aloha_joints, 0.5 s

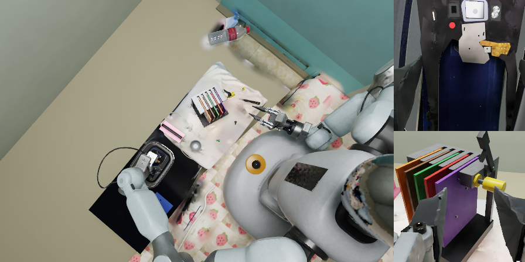R joints -70 28 -46 118 10 32 65, 283 -165 222, 96 22 -16, 22 -98 -1, 34. L joints 11 -43 39 -64 -4 17 60, 503 309 45, 4 -24 -97, -98 -18 0, 70. Camera 347 147 1286, 7 -8 -99, -78 -63 0
[0.195, -0.744, 0.673, -1.116, -0.064, 0.300, 1.047, 0.76, -1.219, 0.483, -0.799, 2.054, 0.182, 0.558, 1.130, 0.37]

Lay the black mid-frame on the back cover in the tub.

[0.208, -0.768, 0.679, -1.071, -0.060, 0.273, 1.031, 0.39, -1.219, 0.483, -0.799, 2.054, 0.182, 0.558, 1.130, 0.38]
